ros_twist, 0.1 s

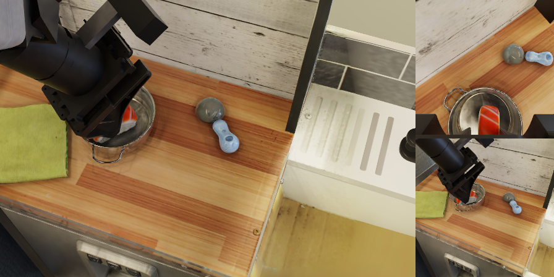R 315 60 25, 38 -31 -87, -61 -79 1, 38. Camera 15 -171 596, 48 16 -86, 32 -95 0

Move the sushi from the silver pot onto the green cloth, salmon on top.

twist: {linear: {x: 0.004, y: 0.000, z: 0.000}, angular: {x: 0.00, y: 0.01, z: 0.02}}
gripper: {position: 0.038}
